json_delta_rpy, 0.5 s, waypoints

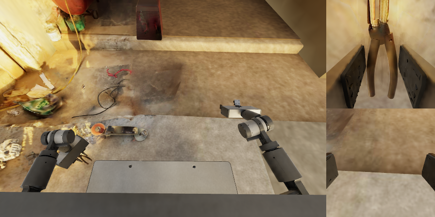R 614 -387 223, 72 0 -70, 0 -100 0, 86. L 364 471 47, 0 1 -100, 89 -46 0, 31. Base. Camera 150 -2 895, 56 0 -83, 1 -100 0

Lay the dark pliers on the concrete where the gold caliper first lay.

{"right": {"position": {"x": 0.1, "y": 0.1, "z": 0.2}, "rotation": {"roll": 0.0, "pitch": 0.1, "yaw": 0.0}}, "left": {"position": {"x": 9.1, "y": -3.3, "z": -2.0}, "grip": 0.00}}
